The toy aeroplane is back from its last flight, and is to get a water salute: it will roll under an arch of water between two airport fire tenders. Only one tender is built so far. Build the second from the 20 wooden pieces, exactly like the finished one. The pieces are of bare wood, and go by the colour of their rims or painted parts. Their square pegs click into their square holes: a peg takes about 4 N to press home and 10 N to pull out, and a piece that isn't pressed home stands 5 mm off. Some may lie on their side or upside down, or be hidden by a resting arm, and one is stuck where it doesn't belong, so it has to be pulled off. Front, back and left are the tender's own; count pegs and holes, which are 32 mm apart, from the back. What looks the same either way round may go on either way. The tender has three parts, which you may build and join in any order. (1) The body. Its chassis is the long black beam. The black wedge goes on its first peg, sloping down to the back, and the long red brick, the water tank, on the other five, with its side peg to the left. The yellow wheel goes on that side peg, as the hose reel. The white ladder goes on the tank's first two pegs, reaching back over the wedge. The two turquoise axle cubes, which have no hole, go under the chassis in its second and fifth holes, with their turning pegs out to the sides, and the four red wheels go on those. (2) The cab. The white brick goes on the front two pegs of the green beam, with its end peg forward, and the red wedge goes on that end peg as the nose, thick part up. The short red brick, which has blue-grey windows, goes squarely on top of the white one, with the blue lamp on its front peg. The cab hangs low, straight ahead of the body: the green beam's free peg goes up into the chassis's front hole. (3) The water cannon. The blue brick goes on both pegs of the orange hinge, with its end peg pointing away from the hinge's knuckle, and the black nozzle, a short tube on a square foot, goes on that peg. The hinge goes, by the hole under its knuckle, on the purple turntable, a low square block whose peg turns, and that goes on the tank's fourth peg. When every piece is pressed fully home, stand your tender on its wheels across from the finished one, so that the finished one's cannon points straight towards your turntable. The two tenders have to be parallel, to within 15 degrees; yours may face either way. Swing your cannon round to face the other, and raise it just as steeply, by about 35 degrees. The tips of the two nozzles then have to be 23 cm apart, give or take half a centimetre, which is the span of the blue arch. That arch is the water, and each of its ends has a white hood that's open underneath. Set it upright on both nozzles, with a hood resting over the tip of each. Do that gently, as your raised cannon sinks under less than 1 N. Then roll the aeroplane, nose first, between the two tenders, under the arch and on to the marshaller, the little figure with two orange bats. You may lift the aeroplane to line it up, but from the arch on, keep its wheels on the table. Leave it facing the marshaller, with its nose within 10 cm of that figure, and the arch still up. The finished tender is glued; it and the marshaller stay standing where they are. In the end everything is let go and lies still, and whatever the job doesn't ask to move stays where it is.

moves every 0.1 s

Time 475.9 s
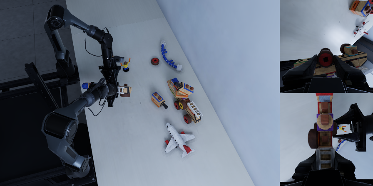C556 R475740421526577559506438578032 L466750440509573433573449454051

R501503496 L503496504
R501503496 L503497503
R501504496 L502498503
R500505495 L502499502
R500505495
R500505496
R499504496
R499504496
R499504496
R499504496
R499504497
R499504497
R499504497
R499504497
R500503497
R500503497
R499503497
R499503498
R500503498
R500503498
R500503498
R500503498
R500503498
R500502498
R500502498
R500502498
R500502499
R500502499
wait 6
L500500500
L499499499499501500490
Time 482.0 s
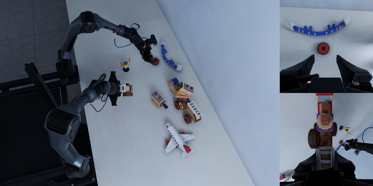C556 R478741421528581552495447585032 L523767499544589509525498403069

L515515512505502497500
L509505507502501497500
L507501505502500497500
L505500504
L504500504
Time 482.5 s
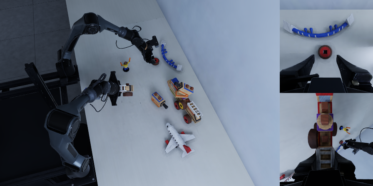C556 R478741421528581552495447585032 L525769501546588511524500403069

L503500503
L503501503
L502501503
L501501502
hold
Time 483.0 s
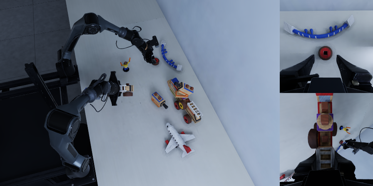C556 R478741421528581552495447585032 L526769501547588512524500403069

hold
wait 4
L505507502
L510514503
L512517503
L512517503
